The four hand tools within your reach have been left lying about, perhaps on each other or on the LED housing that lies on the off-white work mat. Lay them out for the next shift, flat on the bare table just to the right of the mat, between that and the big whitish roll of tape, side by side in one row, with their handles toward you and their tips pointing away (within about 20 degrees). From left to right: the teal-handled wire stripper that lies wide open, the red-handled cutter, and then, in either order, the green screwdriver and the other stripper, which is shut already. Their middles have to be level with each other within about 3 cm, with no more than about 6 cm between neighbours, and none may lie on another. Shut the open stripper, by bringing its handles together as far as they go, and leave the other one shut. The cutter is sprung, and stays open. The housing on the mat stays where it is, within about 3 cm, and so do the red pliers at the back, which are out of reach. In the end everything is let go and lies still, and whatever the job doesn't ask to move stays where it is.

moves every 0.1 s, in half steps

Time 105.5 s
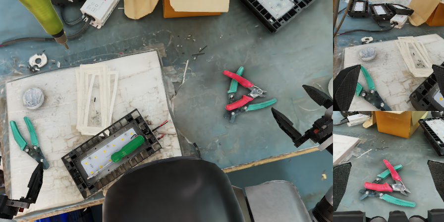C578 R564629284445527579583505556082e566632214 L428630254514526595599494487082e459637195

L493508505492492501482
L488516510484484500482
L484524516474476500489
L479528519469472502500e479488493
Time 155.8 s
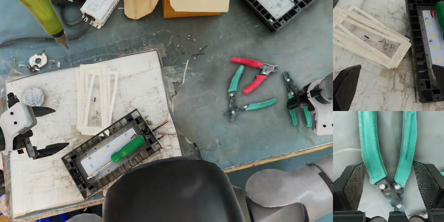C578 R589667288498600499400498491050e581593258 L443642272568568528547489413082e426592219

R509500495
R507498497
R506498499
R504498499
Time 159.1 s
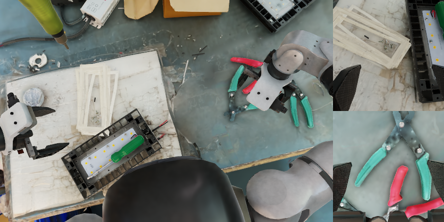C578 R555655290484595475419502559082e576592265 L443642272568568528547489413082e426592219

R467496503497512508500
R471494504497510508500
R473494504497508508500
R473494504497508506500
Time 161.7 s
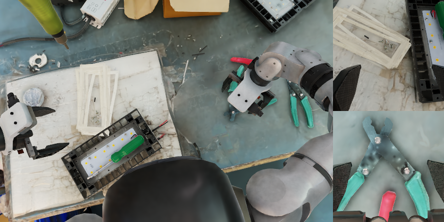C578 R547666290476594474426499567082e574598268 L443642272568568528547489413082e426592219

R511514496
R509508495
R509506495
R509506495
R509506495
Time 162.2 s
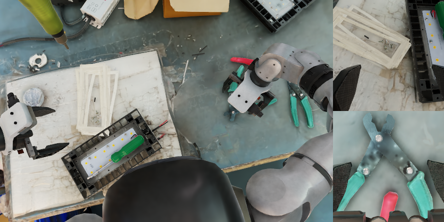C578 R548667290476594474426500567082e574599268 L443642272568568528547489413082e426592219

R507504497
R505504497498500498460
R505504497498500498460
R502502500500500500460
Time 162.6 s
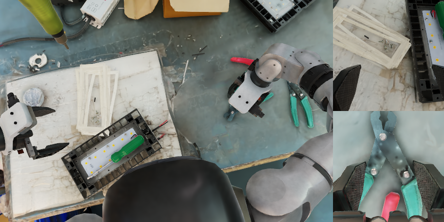C578 R548667290477594473425500566044e574599268 L443642272568568528547489413082e426592219

R502502500500502500460
R502504498500502498462
R502502500500502498466
R502502500500502498466
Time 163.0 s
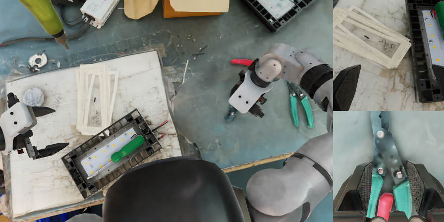C578 R548667290477594474425500566035e574599268 L443642272568568528547489413082e426592219

R502502498500500500466
R500494498
R500486500
R502470500
R502454502
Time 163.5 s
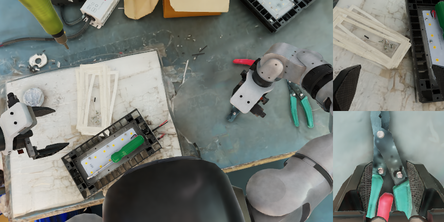C578 R550665290479594474426502567035e575597268 L443642272568568528547489413082e426592219

R493436503
R490426502
R488446502
R488472502
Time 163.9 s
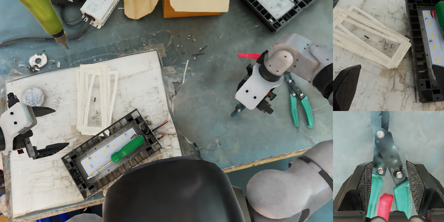C578 R550657289479594474426502567035e576593265 L443642272568568528547489413082e426592219

R490486502
R491488505
R491488505
R493488507
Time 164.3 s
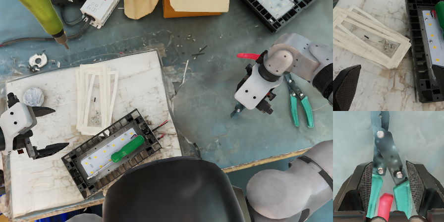C578 R549656289478594474426502567035e576593265 L443642272568568528547489413082e426592219

R493490505
R495494503
hold
hold
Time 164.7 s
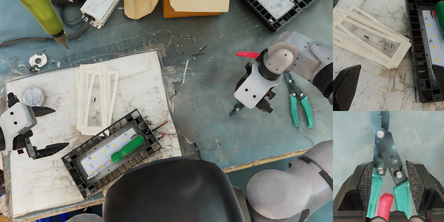C578 R549655290477594474426500567035e576593265 L443642272568568528547489413082e426592219

hold
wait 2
R496500499498512500490
R490500499498524502490
R486500498497536504490
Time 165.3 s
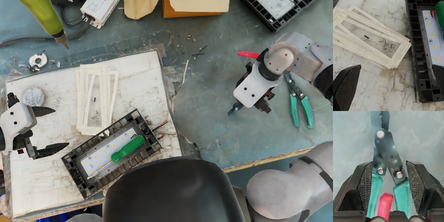C578 R548655290475594476431500573034e577592264 L443642272568568528547489413082e426592219

R482500495495542503490
R481502493495546503490
R481504493495548503490
R481504491495548505490
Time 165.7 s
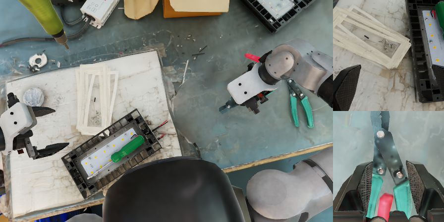C578 R544654290466592483453499588034e579590261 L443642272568568528547489413082e426592219

R483506491493546505490
R483506491495546505490
R483506493495546503490
R483504491495548503490
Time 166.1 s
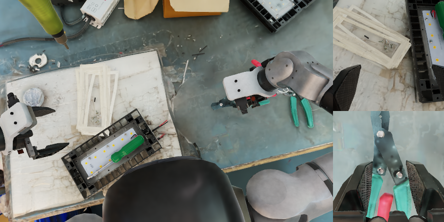C578 R541654289459591492479499598034e580588259 L443642272568568528547489413082e426592219

R483504491495548503490
R483504491497546506490
R483504493497546506490
R483504493497546504490
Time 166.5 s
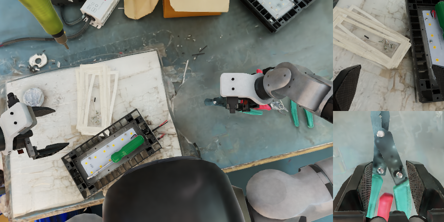C578 R538654289455589502504499600034e581587256 L443642272568568528547489413082e426592219

R483504493497546504490
R485504492499546504490
R485502492499546504490
R485504492499544504490
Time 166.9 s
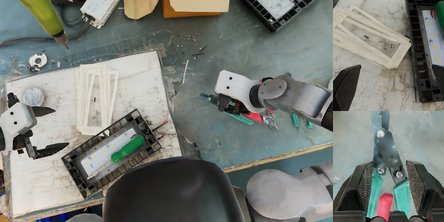C578 R534653288455587518535499594034e581586255 L443642272568568528547489413082e426592219

R483504489499544504490
R485504490499546504490
R485504490499546504490
R485504490499546504490
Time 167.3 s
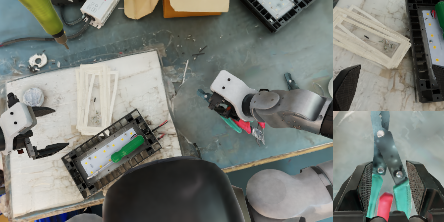C578 R532653288460586532560499580034e581586255 L443642272568568528547489413082e426592219

R481504489501544504490
R482506487501544504490
R482506487501544504490
R484506487501544504490
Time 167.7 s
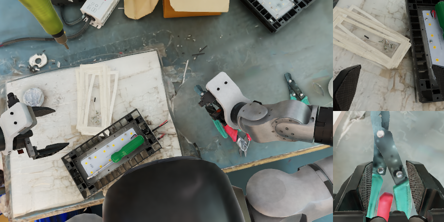C578 R528653288468583544579498561034e580589258 L443642272568568528547489413082e426592219

R484506487501544504490e497548522
R488508488502542502490e495556523
R482502497506538503490
R483502508510532503490
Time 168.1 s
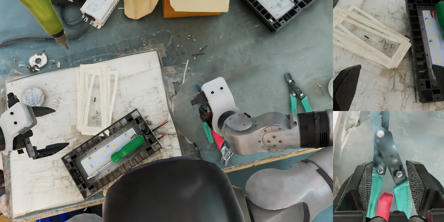C578 R526654286478583552592500539034e579598262 L443642272568568528547489413082e426592219

R488518496504530503490
R495528495504522501490
R496534497504516499490
R500532500504512499490
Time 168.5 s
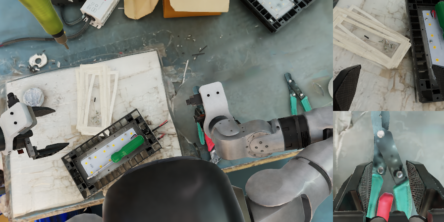C578 R525658286486582555597499526035e576607264 L443642272568568528547489413082e426592219

R496528497
R497522495
R495520493
R493518491
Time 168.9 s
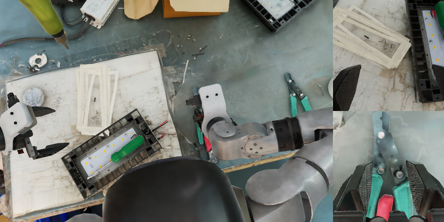C578 R525663287489581557598498522035e575611264 L443642272568568528547489413082e426592219

R493514491
R493514491
R492516489
R492516489
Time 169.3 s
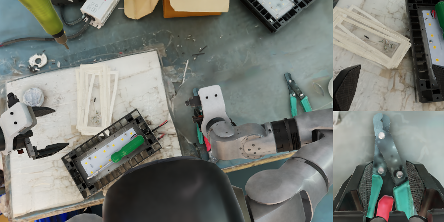C578 R525665287489581557598498522034e575612264 L443642272568568528547489413082e426592219

R494510489
R494506489
R494504489
R494504489
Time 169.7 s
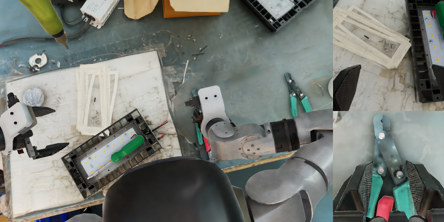C578 R525666287488581557597498522034e574612264 L443642272568568528547489413082e426592219

R494502489
R494502489
R495502491
R495502493
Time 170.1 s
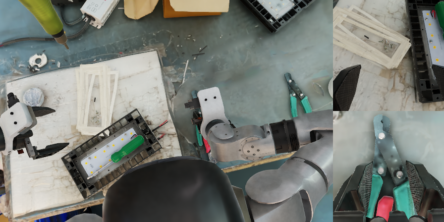C578 R525666286487581557597499523034e574613264 L443642272568568528547489413082e426592219

R496500497
hold
hold
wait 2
R500500500500500500521
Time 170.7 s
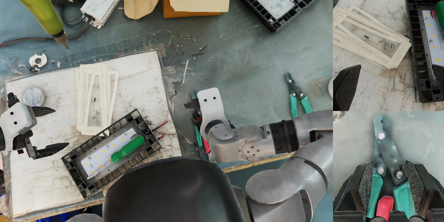C578 R524666286487581557597499524035e574613264 L443642272568568528547489413082e426592219

R500500500500500500521
R500500500500500500517
hold
hold
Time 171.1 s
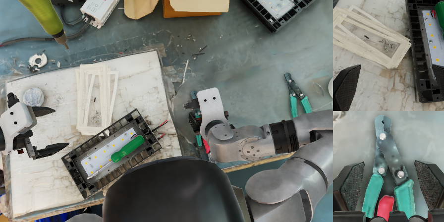C578 R524666286487581557597499524054e575612264 L443642272568568528547489413082e426592219

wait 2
R500468498500496500500
R500436498500494500500
R501430490498478500500
R501448480496464499500
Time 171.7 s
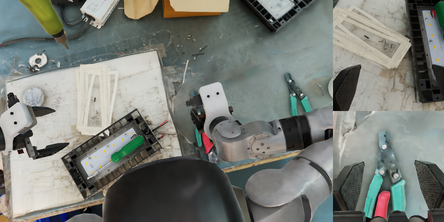C578 R525656286482580557595499532054e577604264 L443642272568568528547489413082e426592219

R502472474494456499518
R498486473494454499518
R500496476494454499510
R501500478496452499500
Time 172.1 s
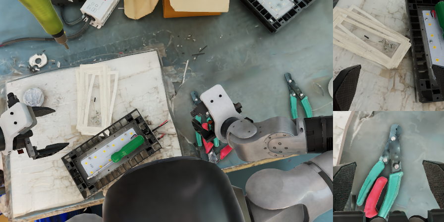C578 R525653281468582547583500556072e580594259 L443642272568568528547489413082e426592219

R503500482498452498500
R506502485501454496500
R506502487501454496500
R508502487501454496500
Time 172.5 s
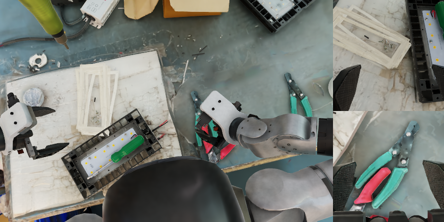C578 R525653278456583534563501578072e582588255 L443642272568568528547489413082e426592219

R510500489501454496500
R512500490501456496500
R512502490501456496500
R512502490501456494500
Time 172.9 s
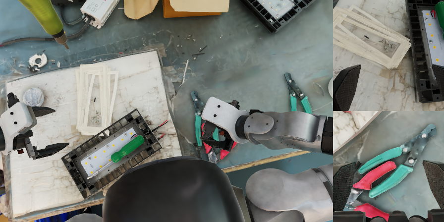C578 R525653274449584519538502592072e582586253 L443642272568568528547489413082e426592219

R512502490503456494500
R513500492503456494500
R513500492503456496500
R511500492503456496500
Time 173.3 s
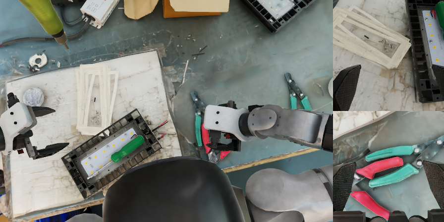C578 R526654271447585504511502599072e582585252 L443642272568568528547489413082e426592219

R511500492505456497500
R509500491505456497500
R507500491503456496500
R508500489503456496500
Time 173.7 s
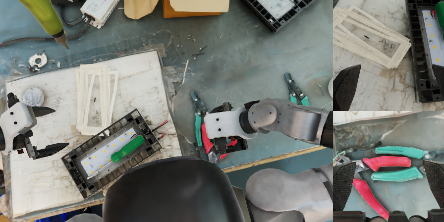C578 R527654268449585490483502599072e582586253 L443642272568568528547489413082e426592219

R510500489505456497500
R510500489504456499500
R509500491504454499500
R507500491502454498500
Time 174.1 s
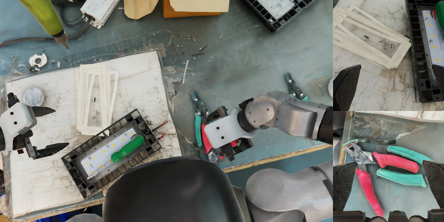C578 R528654264454586477456501590072e582588255 L443642272568568528547489413082e426592219

R509500491503456496500
R509498491505456497500
R510498489504456499500e501522506
R510500489504456499500e501526508
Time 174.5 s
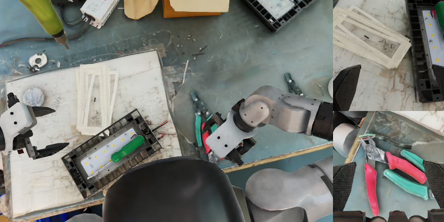C578 R530654260464586464433503574072e581591257 L443642272568568528547489413082e426592219

R507498497506456499500
R505494505510454499500
R507498495506458499500
R509498493504464499500
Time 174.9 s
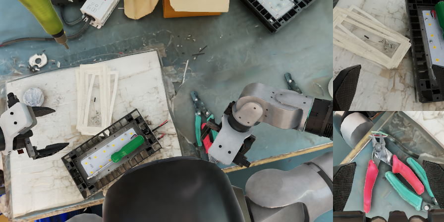C578 R531654258475587458415501553072e580595259 L443642272568568528547489413082e426592219

R507498495504472499500
R507500495502472498500
R505500493502470500500
R505500493502472500500
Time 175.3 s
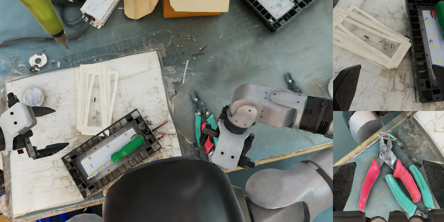C578 R531653256483588455407500536072e579596261 L443642272568568528547489413082e426592219

R507500497502484498500
R504500501500494498500
hold
hold
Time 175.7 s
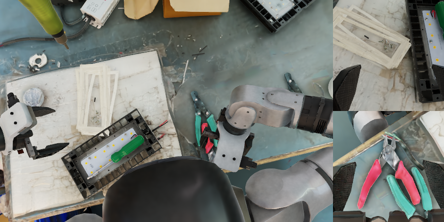C578 R532653256486588455405500531072e579597262 L443642272568568528547489413082e426592219

hold
hold
R503500505495510503462
R510500503491518505462
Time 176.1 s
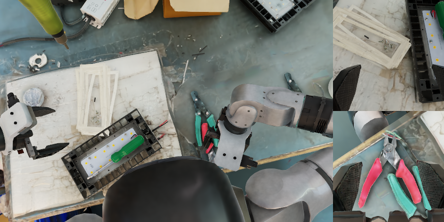C578 R533654256485588455406501533049e579597261 L443642272568568528547489413082e426592219

R514500504485530508476
R516500504480536509495
R517500507480540511500
R517500509480540513500
